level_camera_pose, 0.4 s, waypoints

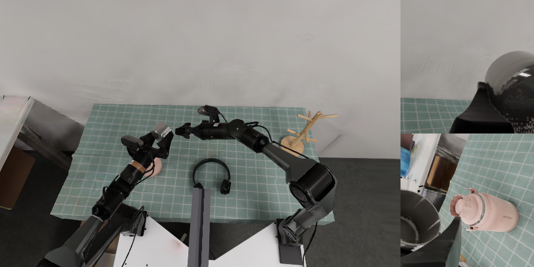R -45 729 424, -79 54 28, 61 71 35, 99. L -127 675 386, 51 -1 86, 78 -40 -47, 61. Camera 1024, 0 87 50, 100 0 0
R489682356421554528561571535099 L468669346551499586578460453061

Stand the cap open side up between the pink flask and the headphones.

R489667348407536503536590526100 L474659338564472571567476430021
